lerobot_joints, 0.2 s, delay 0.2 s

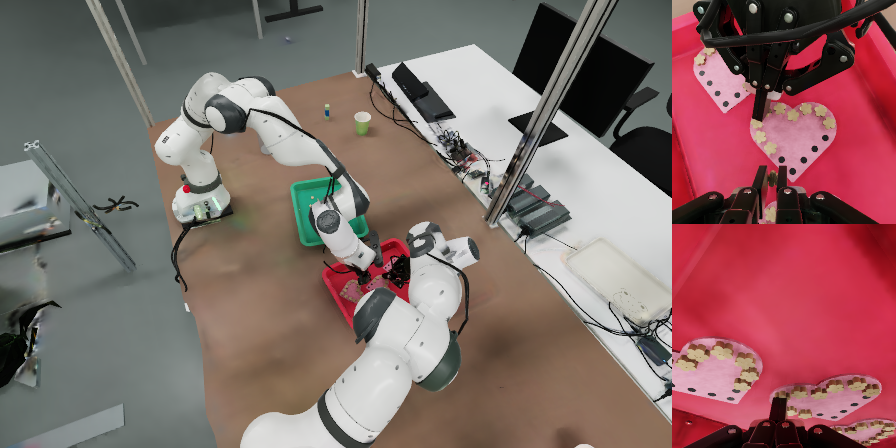R joints 18 54 18 -84 27 119 53, 476 -63 23, -50 41 -76, -63 -78 -1, 0. L joints -47 38 -12 -104 47 151 -76, 405 -54 54, 35 -10 -93, -31 -95 -1, 11. Camera 48 -609 1196, 24 56 -79, 92 -40 0
{"right_j1.pos": 17.7, "right_j2.pos": 53.9, "right_j3.pos": 17.6, "right_j4.pos": -84.3, "right_j5.pos": 26.8, "right_j6.pos": 119.3, "right_j7.pos": 53.0, "right_grip.pos": 0, "left_j1.pos": -47.2, "left_j2.pos": 38.5, "left_j3.pos": -12.2, "left_j4.pos": -103.7, "left_j5.pos": 47.0, "left_j6.pos": 150.7, "left_j7.pos": -75.7, "left_grip.pos": 13}

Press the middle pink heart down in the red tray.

{"right_j1.pos": 17.9, "right_j2.pos": 53.9, "right_j3.pos": 17.4, "right_j4.pos": -84.8, "right_j5.pos": 26.5, "right_j6.pos": 119.3, "right_j7.pos": 53.1, "right_grip.pos": 1, "left_j1.pos": -47.3, "left_j2.pos": 39.1, "left_j3.pos": -12.0, "left_j4.pos": -103.4, "left_j5.pos": 47.4, "left_j6.pos": 151.6, "left_j7.pos": -76.1, "left_grip.pos": 0}
